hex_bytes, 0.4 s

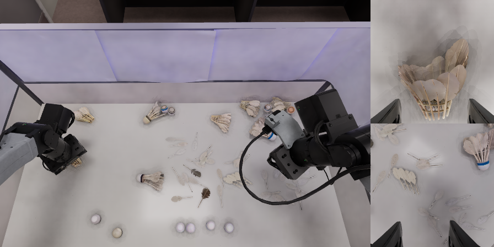R 227 553 173, -19 96 22, 79 2 61, 42. L -358 734 220, -11 99 8, 72 2 69, 58. Camera 763, 0 90 43, 100 0 0

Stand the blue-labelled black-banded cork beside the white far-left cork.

80080080080080080092F8047FE80380080080069B
